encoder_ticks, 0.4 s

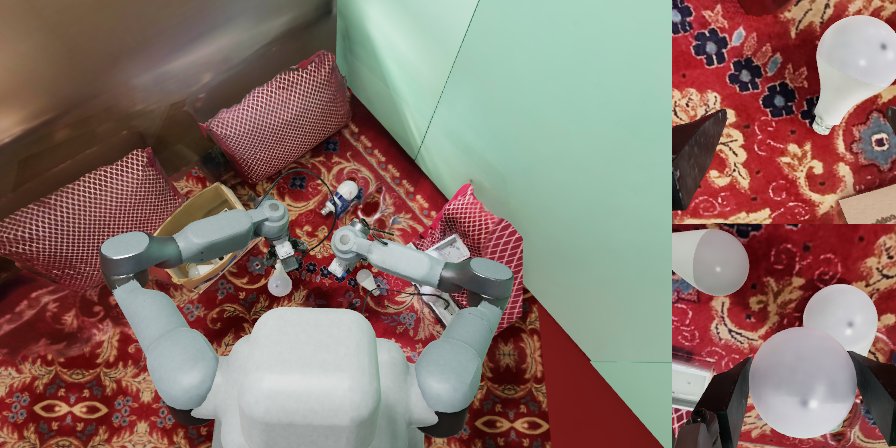R joints -17 61 -56 94 -50 -14 -78, 390 -94 126, 18 -12 -98, 54 84 0, 59. L joints 4 -50 65 -92 19 -8 68, 340 121 147, -18 -9 -98, -45 89 0, 92. Camera 53 -20 1524, 29 0 -96, 4 -100 1
1853,2737,1413,3118,1480,1890,1164,59,2097,1479,2785,999,2262,1959,2825,92

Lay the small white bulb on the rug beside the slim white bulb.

1823,2773,1278,3174,1411,1850,1201,47,2097,1479,2785,999,2262,1959,2825,93
